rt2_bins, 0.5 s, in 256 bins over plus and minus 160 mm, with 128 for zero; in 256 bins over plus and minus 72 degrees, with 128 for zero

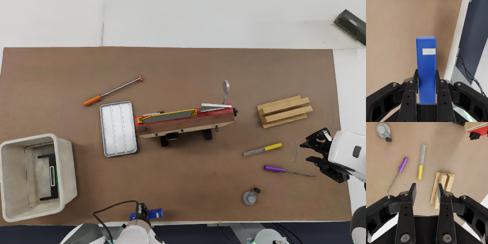R 438 -357 334, 8 3 -100, 91 40 9, 39. L 187 143 76, -1 0 -100, -99 -14 1, 27. Camera 451 16 885, 13 -3 -99, -1 -100 3

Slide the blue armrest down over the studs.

0 128 128 128 128 128 128 140 200 96 181 137 69 125 254
